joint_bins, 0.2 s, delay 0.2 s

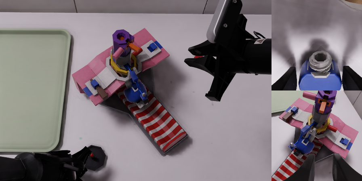R joints 14 82 -64 45 49 -83, 324 -106 279, 37 68 -64, 92 -35 17, 18. L joints -55 97 -26 23 28 53, 136 174 18, 12 14 -98, -77 63 0, 48. Camera -28 -8 864, 43 2 -90, 2 -100 -1

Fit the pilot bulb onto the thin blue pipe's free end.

128 128 128 128 128 128 47 130 116 125 121 140 136 80
